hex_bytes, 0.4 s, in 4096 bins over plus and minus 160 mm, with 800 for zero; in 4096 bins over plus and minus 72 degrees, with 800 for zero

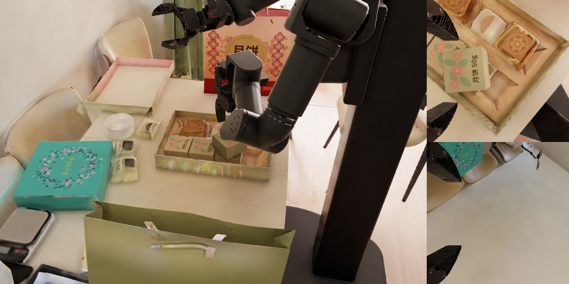R -203 560 1297, -91 -1 -41, -31 -65 70, 105. L 50 835 1083, -1 100 -1, 46 0 -89, 103. Camera 966, 0 63 78, 100 0 0

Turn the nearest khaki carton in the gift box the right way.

80080080080080080000081F80B80480380B76E076
